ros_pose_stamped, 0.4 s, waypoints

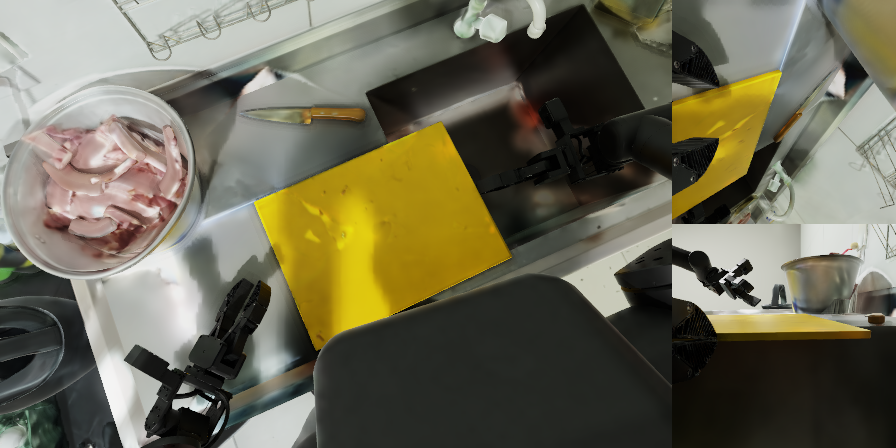R 224 -322 5, 12 98 -15, -2 -15 -99, 0. L 213 174 68, 65 -70 -30, -34 -62 70, 46. Camera 159 34 780, 14 -6 -99, -39 -92 0
right_pose: {position: {x: 0.2238, y: -0.3217, z: 0.0050}, orientation: {x: -0.758, y: 0.046, z: -0.041, w: 0.649}}
right_gripper: {position: 0.0000}
left_pose: {position: {x: 0.2130, y: 0.1739, z: 0.0680}, orientation: {x: 0.806, y: 0.005, z: 0.403, w: 0.435}}
left_gripper: {position: 0.0456}

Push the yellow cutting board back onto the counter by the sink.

right_pose: {position: {x: 0.2228, y: -0.2976, z: 0.0052}, orientation: {x: -0.755, y: 0.037, z: -0.032, w: 0.654}}
left_pose: {position: {x: 0.2129, y: 0.1737, z: 0.0681}, orientation: {x: 0.806, y: 0.005, z: 0.403, w: 0.434}}
left_gripper: {position: 0.0442}
